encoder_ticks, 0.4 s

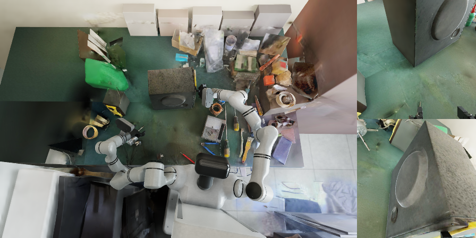R joints 89 89 -126 -44 -79 -55 107, 518 98 223, 34 62 -71, 84 14 52, 0. L joints 10 -88 31 111 100 115 -145, 236 408 153, 52 -24 -82, -40 -92 1, 64. Camera -19 109 1403, 28 6 -96, 17 -98 -1
3060,3060,617,1551,1144,1424,3262,0,2161,1041,2403,3312,3182,3360,395,64

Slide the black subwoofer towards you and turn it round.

3067,3052,605,1513,1124,1429,3322,0,2161,1041,2403,3312,3182,3360,395,64
